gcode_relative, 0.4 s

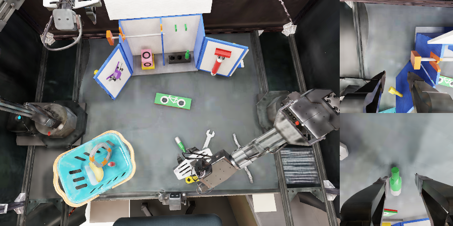R -149 -41 26, 36 23 -91, -48 88 3, 33. L 275 264 293, 0 -1 -100, 4 -100 1, 32. Camera -182 14 814, 25 -1 -97, -5 -100 -1

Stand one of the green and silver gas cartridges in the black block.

T1 G91 G1 X-0.5 Y-0.8 Z-0.3 A-0.3 B-0.2 C-0.1 S33.2
T2 G91 G1 X0.0 Y0.0 Z0.0 A0.0 B0.0 C0.0 S32.5
